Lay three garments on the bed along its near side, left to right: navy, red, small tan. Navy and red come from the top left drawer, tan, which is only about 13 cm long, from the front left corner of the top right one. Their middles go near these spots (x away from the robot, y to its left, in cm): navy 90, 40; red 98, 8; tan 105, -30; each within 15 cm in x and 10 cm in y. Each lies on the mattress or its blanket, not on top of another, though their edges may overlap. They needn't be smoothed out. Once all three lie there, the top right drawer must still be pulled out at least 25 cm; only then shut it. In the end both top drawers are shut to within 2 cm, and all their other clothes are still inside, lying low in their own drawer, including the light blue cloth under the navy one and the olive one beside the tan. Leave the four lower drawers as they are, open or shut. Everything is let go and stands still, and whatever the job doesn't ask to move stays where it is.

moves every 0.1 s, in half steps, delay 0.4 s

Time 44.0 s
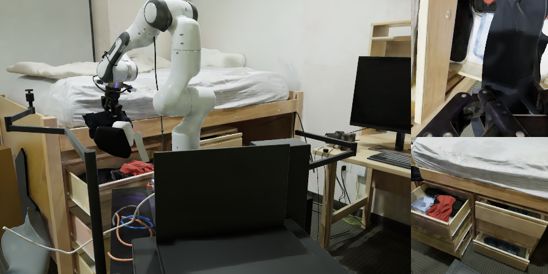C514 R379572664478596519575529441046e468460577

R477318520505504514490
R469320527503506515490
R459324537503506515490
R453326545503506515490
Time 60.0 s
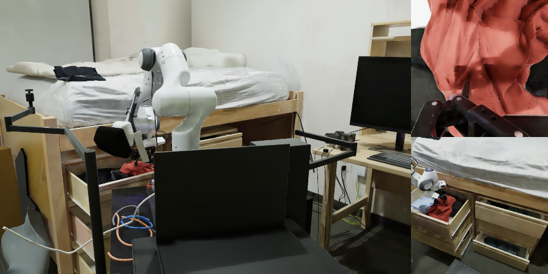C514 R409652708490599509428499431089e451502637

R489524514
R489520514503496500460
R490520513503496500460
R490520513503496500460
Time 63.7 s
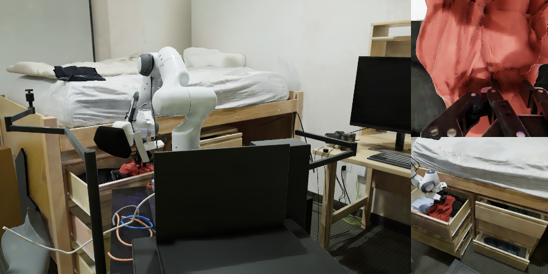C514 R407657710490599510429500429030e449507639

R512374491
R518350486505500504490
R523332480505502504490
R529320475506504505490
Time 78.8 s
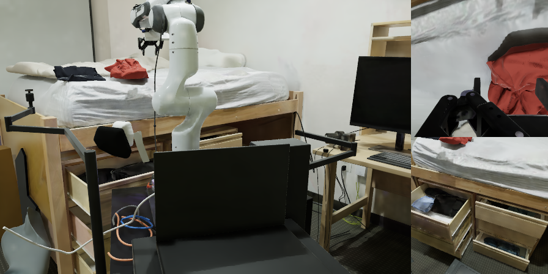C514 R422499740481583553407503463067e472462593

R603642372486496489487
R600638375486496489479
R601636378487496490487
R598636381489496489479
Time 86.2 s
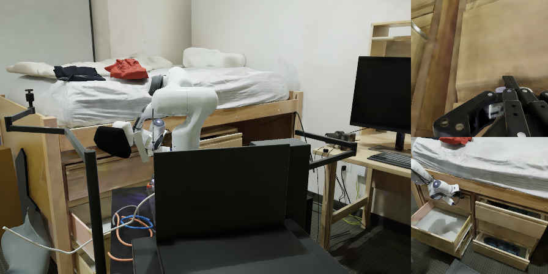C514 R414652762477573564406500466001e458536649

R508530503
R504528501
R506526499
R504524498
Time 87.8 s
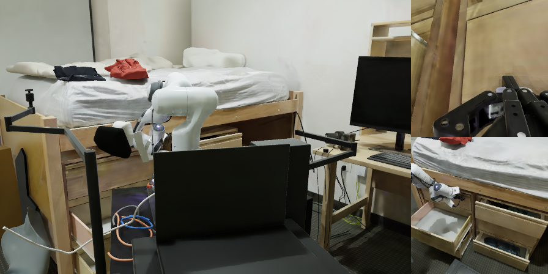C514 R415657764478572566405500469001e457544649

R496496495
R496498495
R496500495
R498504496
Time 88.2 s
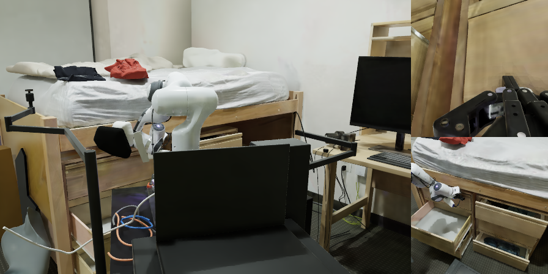C514 R415656764478572566405500469001e457543649

R498506496
R500506497
R500506497
R500506497
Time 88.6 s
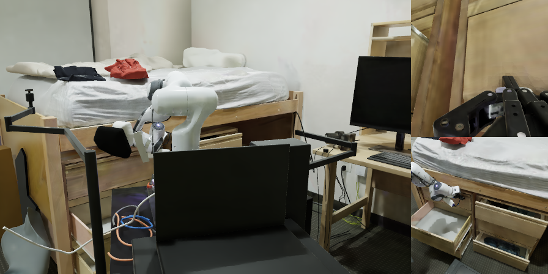C514 R415655764478572566405500468001e457542649

R501504498
R503504500
R503504500
R503502500
R519492492
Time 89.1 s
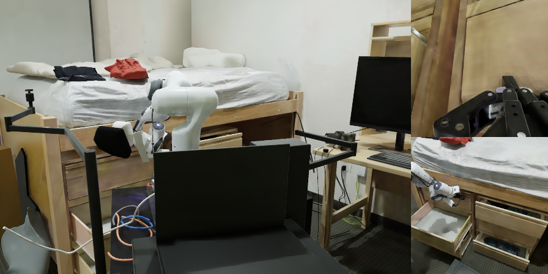C514 R414655764478572565405500468001e457541649

R536480482500498500500
R571452476
R602426472500496500500
R629402493498494499500
R643386511497494498500
R637388534497492498500
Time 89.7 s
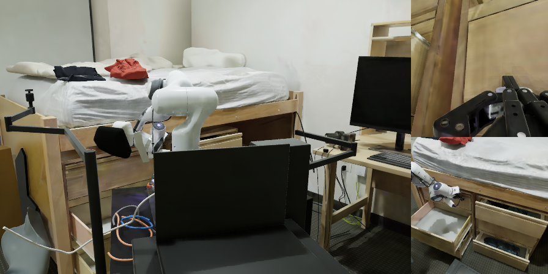C514 R417656762478573565405500468001e459540649

R624398549496490499500
R598430570496488499500
R580458586498488499500
R551490592501488498500
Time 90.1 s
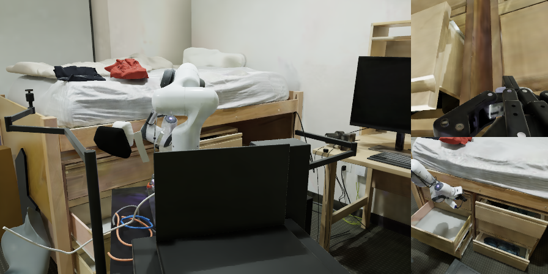C514 R436645764479573565405500469001e474529651

R529512597506490499500
R509530590507492500500
R501540584509496502500
R497546576509498502500
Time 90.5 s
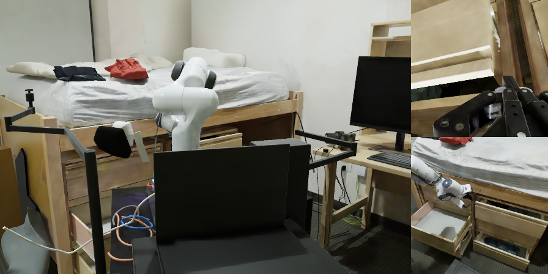C514 R453634773477576561406499465001e486522650

R494546571508498499500
R492544567508498499500
R493540562510498497500
R501532551508500496500
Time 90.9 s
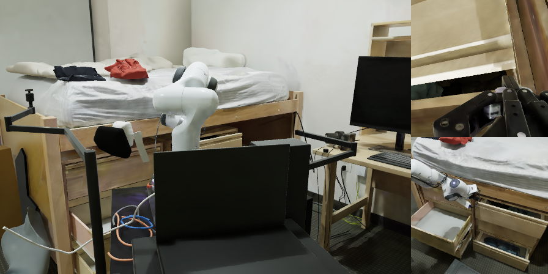C514 R455636781474576559407498462001e487529651

R507522540508500496500
R511512531508500496500
R513506525508500496500
R514504521506500495500
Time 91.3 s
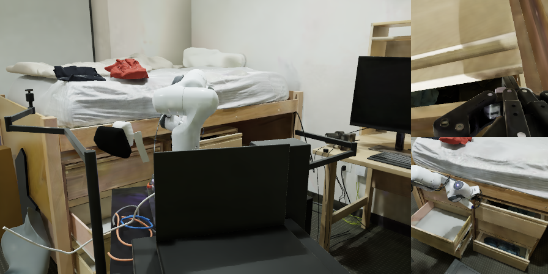C514 R452641787473576559408497462001e483539652

R514504518505500496500
R512502517505500496500
R511498516
R506494512
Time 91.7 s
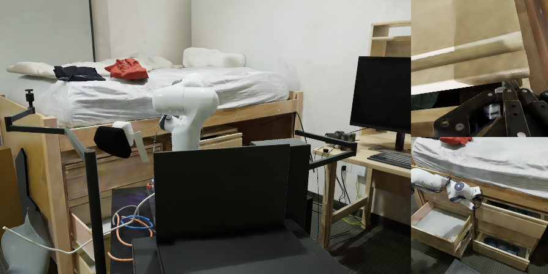C514 R452643789473575560408497462001e481544652

R504494508
R500494503
hold
hold
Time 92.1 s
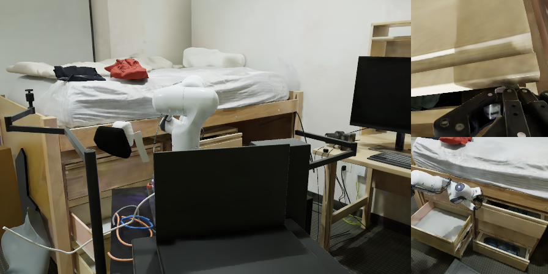C514 R453644791474575561408499462001e481547652

hold
R501500496
R501500496
hold
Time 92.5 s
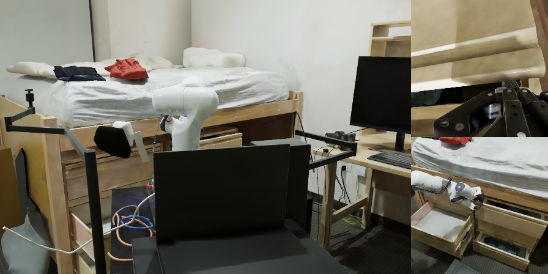C514 R453644792474574562408500462001e481548652

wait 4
R511502486497502500500
R521502476496504499500
R534500466494506498500
R542496459494510498500
R563500437487516497500
R579504420482522497500
R603508392474530495500
R620508373469534494500
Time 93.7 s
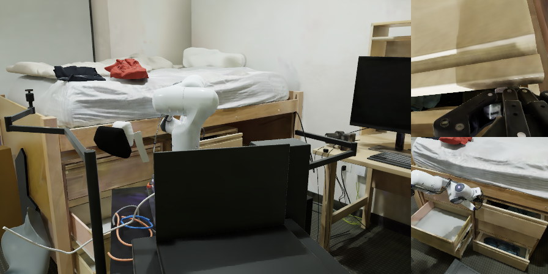C514 R455644790475575561408501462001e482545652

R631508356465538493500
R633506345462540494500
R626504342461540495500
R613500342461538498500
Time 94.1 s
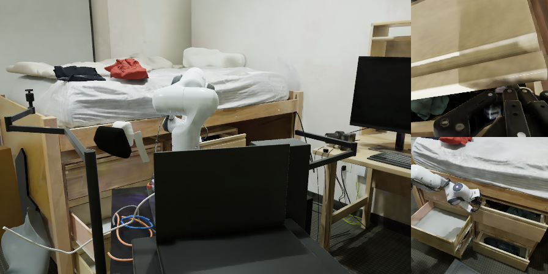C514 R464645782481580557405500469001e484535652

R596494352464536500500
R577492363466534502500
R558488381472532504500
R545486396475530503500
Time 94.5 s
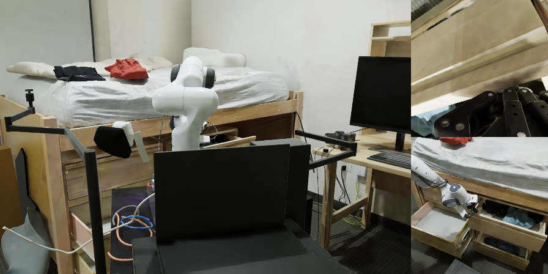C514 R484647764494589545401501486000e485520649

R531486413479526504500
R524486425482522504500
R515488441486520505500
R509488452488518506500
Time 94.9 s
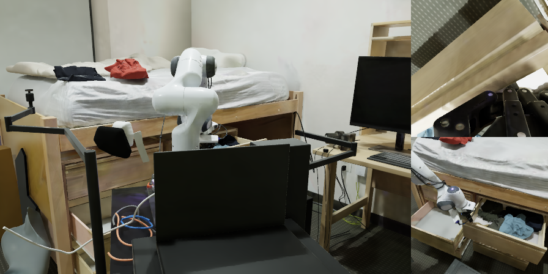C514 R501648745501595530400501502000e485509646

R498490466491514506500
R493490477494510505500
R484490491498508503500
R477490500
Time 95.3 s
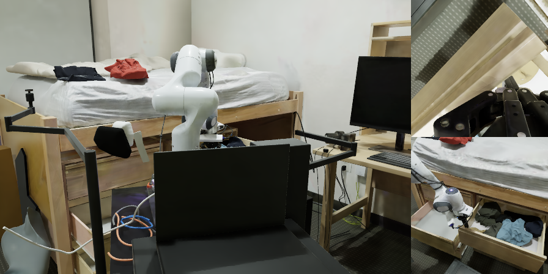C514 R510648733504598520401501513000e485504643

R472490507
R473490509
R473492509
R477492510
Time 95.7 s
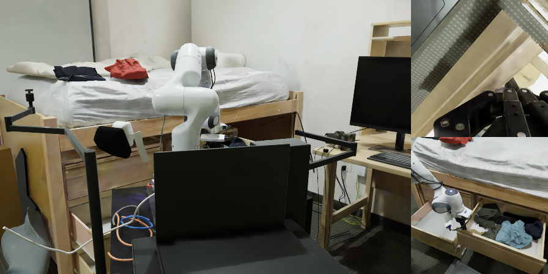C514 R513648728504599516402501517000e486502642

R484494508
R492496504
R502500501
R506502499
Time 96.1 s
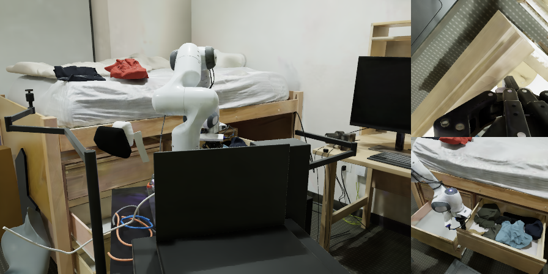C514 R511647728504599516402501518000e485501642

R506502499
hold
hold
hold
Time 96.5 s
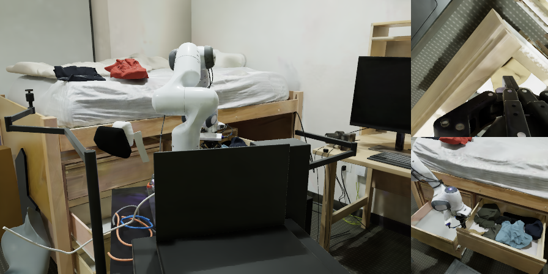C514 R509646729503599517402500519000e484501642

R498482506
R496462512
R496440525499508502514
R495422536498518503511
R497432553495536504534
R496448565494550505525
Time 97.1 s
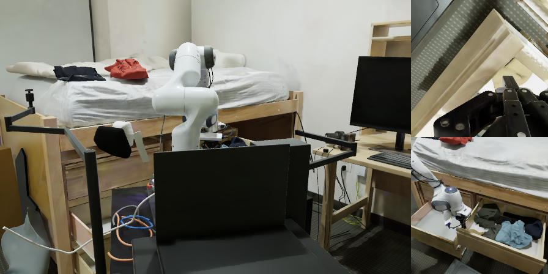C514 R509646729503599517402500519000e484500642

R498474579491566506540
R498496589491574506540
R498528594492574504540
R497554596493570502540
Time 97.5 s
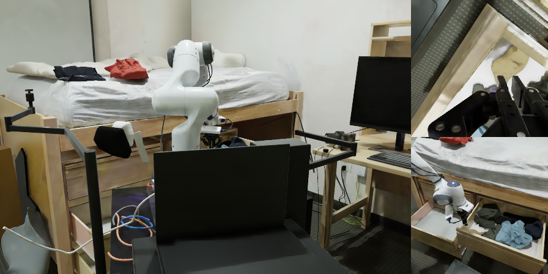C514 R509636733503599514405498530017e482497640

R496574588494560501538
R495580579497550500530
R496572568498538499524
R497560556498528499515
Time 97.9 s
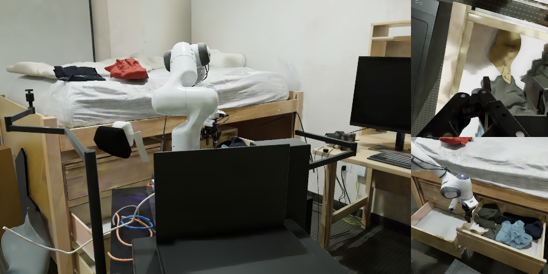C514 R508631741501600508422496562052e478501642

R497542543500516497507
R500526533500508497500
R499518524
R501514518
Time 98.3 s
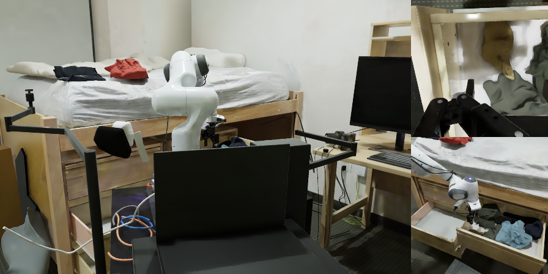C514 R507639749501600505440497580085e477513647

R499514514
R500516513
R500516510
R500514507
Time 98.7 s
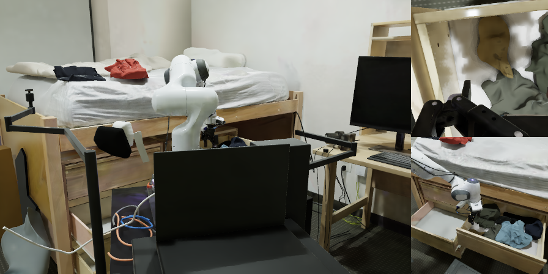C514 R507641752502600505444497583089e477519649

R499508504
hold
R500496500
R498494499
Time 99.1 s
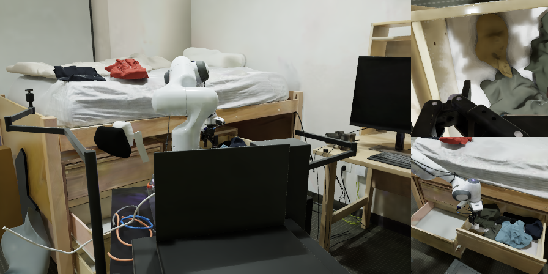C514 R507643754502600505444497583089e477520650

R500494497
R500496497
R498498496
R498498496
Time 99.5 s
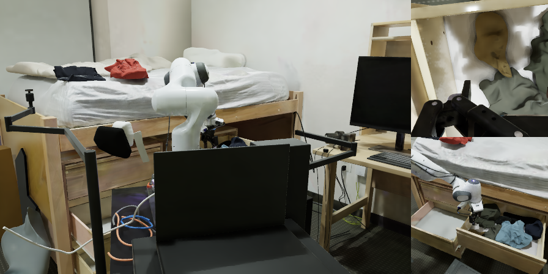C514 R507644754503600505444498583089e477522650

R498498496
R498498496
R498498496
R496514492500502503500
R494532488499502504500
R489560481498504506500
R485584481497504508500
R487584485497502508500
R492592491500502507500
R494594501502504507500
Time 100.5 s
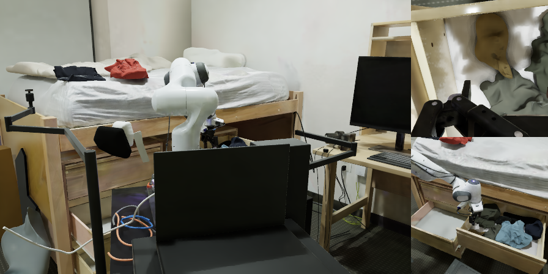C514 R506645753502600504445498584089e477523650

R497578510505502506500
R498578516506502505500
R498578519506502505500
R499584522508502503500
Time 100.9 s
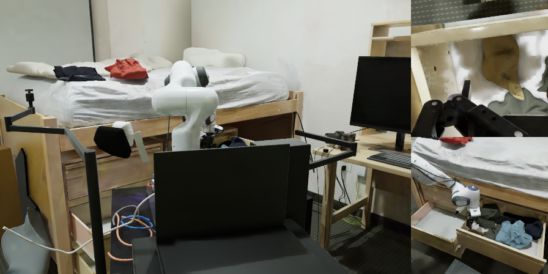C514 R504656748499600499447500585089e477527651

R500586523506502502500
R502570524507502500500
R503564525507500500500
R503554525509500502500
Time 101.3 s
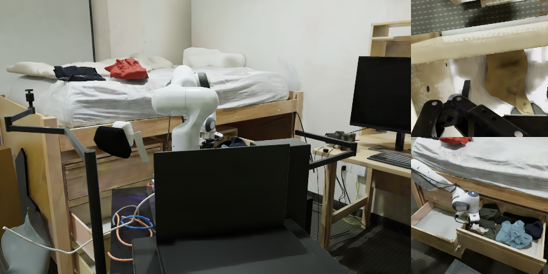C514 R503666746496600498447500585089e479535652

R503550525509500502500
R503546522509502502500
R504538521507502500500
R504534521507502500500
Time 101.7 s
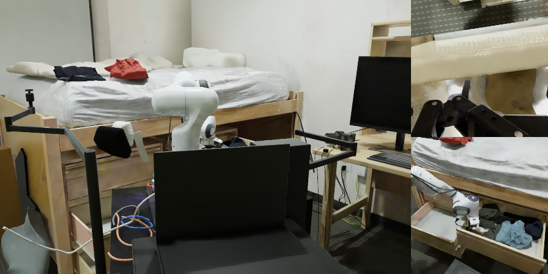C514 R502675746496600498448500585089e480543652

R504532521507500500500
R505532519507500500500
R505534516506500502500
R506530515
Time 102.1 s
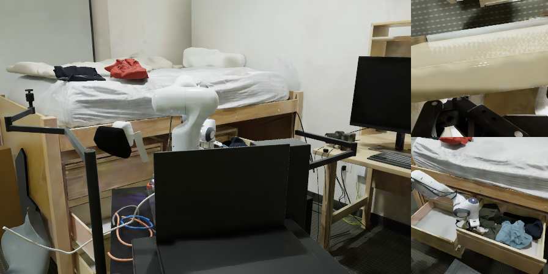C514 R502679747496600498448499585089e481548652

R506524512
R506518512
R504514511
R504512511
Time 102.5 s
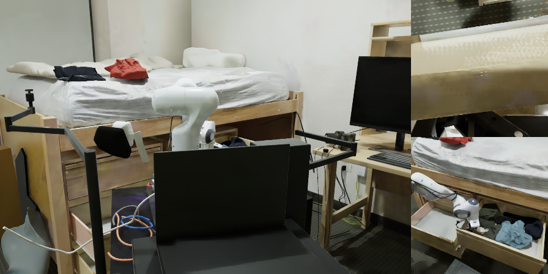C514 R501682748496600499447499585089e481552651

R504512511504502501460
R506510509503502500460
R505508506503500500460
R505506504501500498460
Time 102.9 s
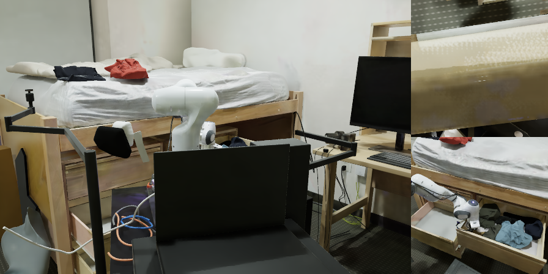C514 R502683748496600500447498585089e482554651

R503504502501498498460
R501506498500498497460
R500504497500500497460
R500504497500500497460
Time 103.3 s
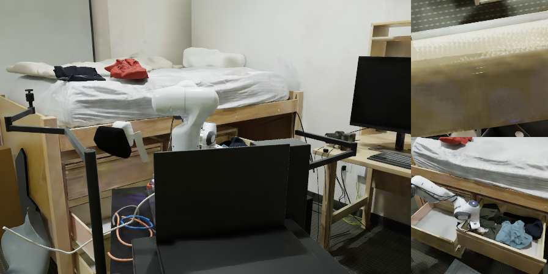C514 R502684749494600501448496586066e483555651

R500504497
R500504497
R500504497
R500504497
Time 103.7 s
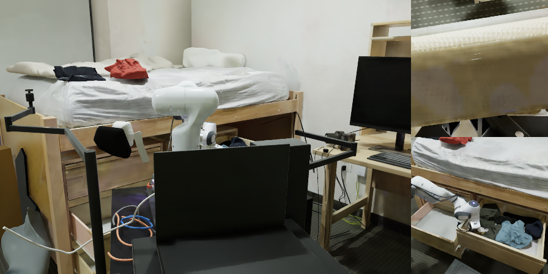C514 R502684750495600501448496585065e483556650

R500504497
R500504497
R501504496
R501504496
R501504496
R501504496
R501502496
R501504496
R501504496
R501502496
R501502496
R501502496
R501502496
R502490494
R502478494
R502458494
R505438494
R506400492
R507364490
R505334486498498503490
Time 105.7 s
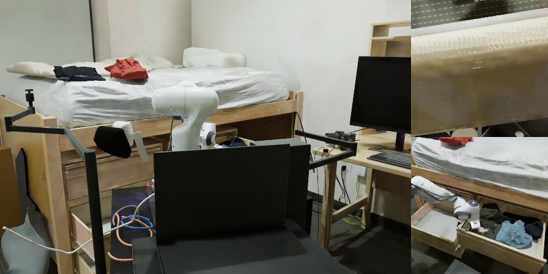C514 R502684750496600502448496585065e483555651

R502318481498496503490
R496314469503490500490
R490314457505484496490
R483322444510478493490
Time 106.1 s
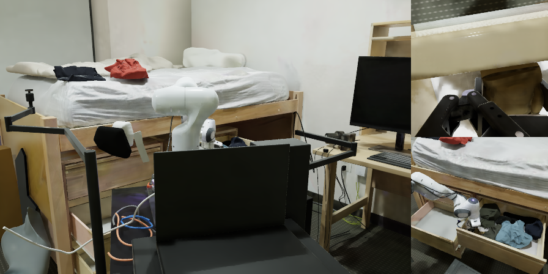C514 R503677752498600503448496586065e481548651

R476330436514474488490
R477350432514474488490
R478368430513476490490
R483394437510480493490
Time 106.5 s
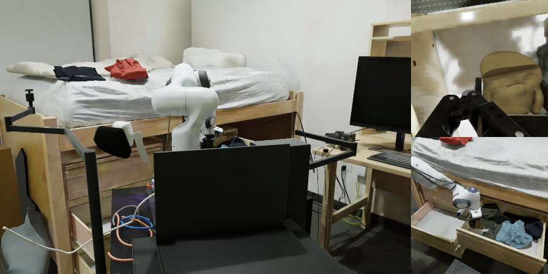C514 R504655754500600508446494584065e478528651

R490412444506482495490
R495436454504486498490
R501452463500490500490
R502464471499492502490
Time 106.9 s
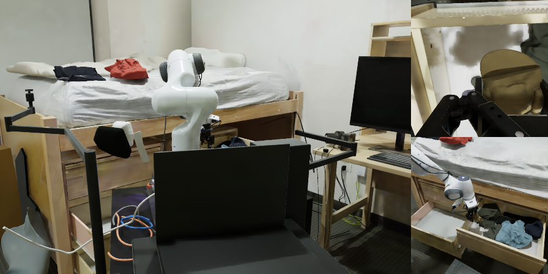C514 R501637751506598517437490577065e472510646

R503468477499494502490
R501470483499494502490
R499468484500494503490
R500470487
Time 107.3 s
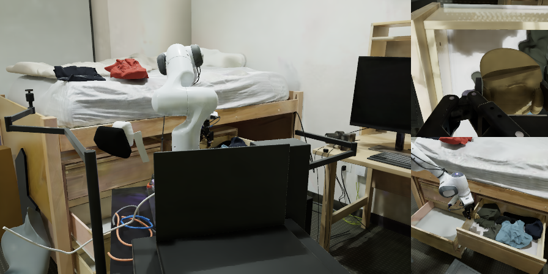C514 R500631747508598520434490574065e470502642

R499476489
R498486493
R498496496
R500504500
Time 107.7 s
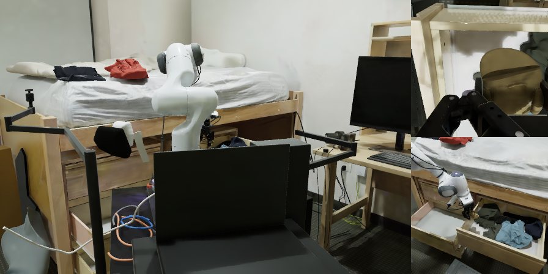C514 R500630746508598520433490573065e471500641

R498508503
R498508506
R498506506
R500506507
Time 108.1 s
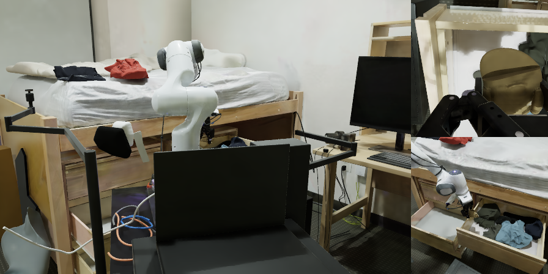C514 R501627744507598520432490572065e471497639

R500506507
R500506507
R500504507
R501504508
R501502508
R501502506
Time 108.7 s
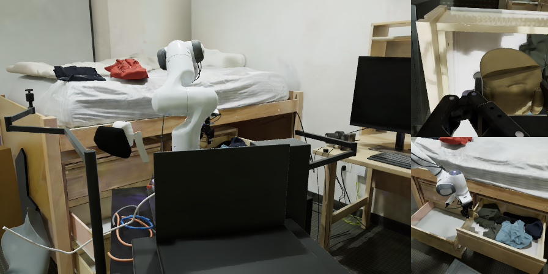C514 R500627744506598520432490572065e471497639

R499502504
hold
hold
hold
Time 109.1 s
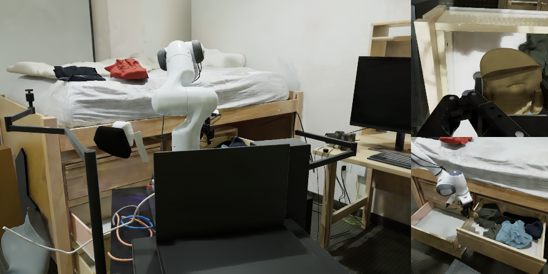C514 R500627744506598520432489573065e471497639

hold
hold
R500478500502502501490
R499458502504504501490
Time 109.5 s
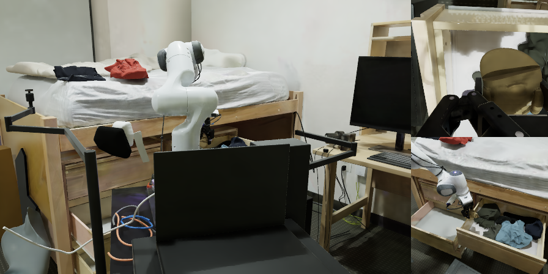C514 R500628745506598520432489573065e471497640

R498416503510506503490
R496376502514510505490
R496336499518514506490
R491314488521516509490
R487306477520518510490
R485306471520520513490
R484310468519520512490
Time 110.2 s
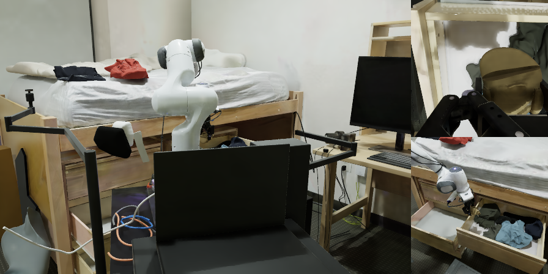C514 R500618749505597526433484573065e472494637

R484316468519520512490
R484320468519520512490
R486322469517518511490
R484326475519518512490
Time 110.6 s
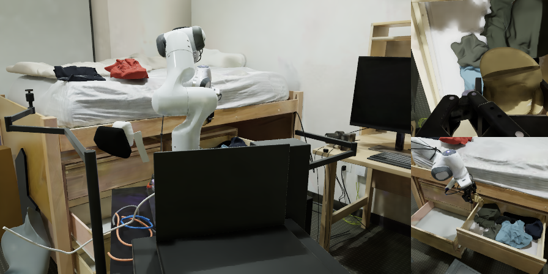C514 R500590753504593538439472574065e472481626

R481328483519518512490
R470334497520518513490
R459340511522518514490
R443348535525516517490
